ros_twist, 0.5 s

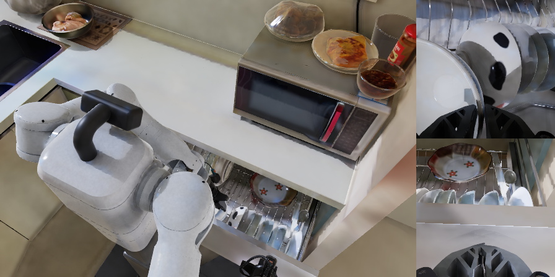R 117 -411 -91, 74 1 -68, 1 -100 0, 0. L 234 -188 -166, 0 -56 -83, 0 -83 56, 6. Camera -205 -362 951, 52 28 -81, 47 -88 0

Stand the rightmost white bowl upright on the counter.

right_twist: {linear: {x: -0.001, y: -0.001, z: -0.005}, angular: {x: 0.00, y: -0.02, z: 0.00}}
right_gripper: {position: 0.000}
left_twist: {linear: {x: 0.000, y: 0.000, z: 0.014}, angular: {x: 0.00, y: 0.00, z: 0.00}}
left_gripper: {position: 0.000}
